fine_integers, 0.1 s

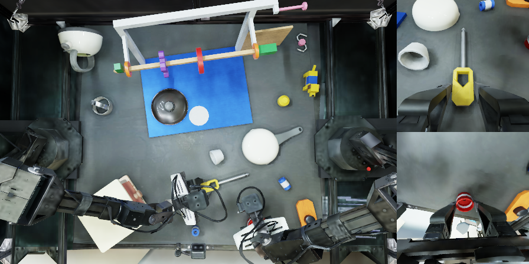R -242 -178 24, -2 0 -100, 32 -95 -1, 42. L -121 -28 27, 22 -72 -65, -95 -30 1, 31. Camera 3 -10 870, 6 1 -100, 0 -100 -1
-24178,-17841,2361,-30933,-5080,231,4202,-12123,-2762,2741,20015,-14541,9051,3096

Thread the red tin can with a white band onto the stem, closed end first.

-23985,-18349,1661,-31116,-5122,78,2980,-12247,-2900,2650,19980,-14580,9012,2032
